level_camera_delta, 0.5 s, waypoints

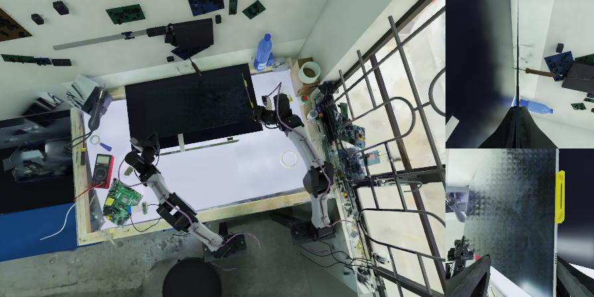R 136 1110 381, -77 57 27, 59 81 -3, 51. L -317 1132 290, 19 24 95, -6 -97 25, 2. Camera 1252, 0 98 19, 100 0 0

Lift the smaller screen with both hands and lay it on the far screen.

R496547537512506498499 L488521527515500516498
